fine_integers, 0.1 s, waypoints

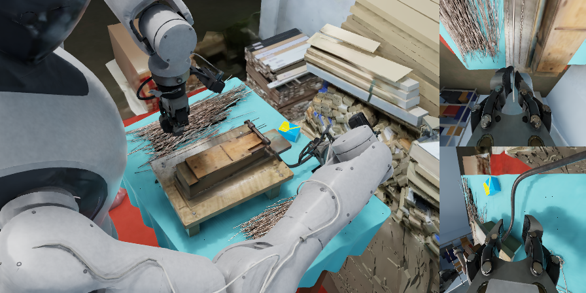R 567 -5 76, 13 65 -75, 32 -74 -59, 38. L 250 102 180, 0 0 -100, 21 -98 0, 3. Camera 128 -512 791, 23 64 -73, 94 -34 0
56674,-505,7555,-24134,-3382,-3061,3821,25013,10227,18001,31192,3351,-57,267

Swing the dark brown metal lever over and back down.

56694,-585,7582,-24145,-3368,-3064,3711,25148,9262,18070,31223,3319,0,0
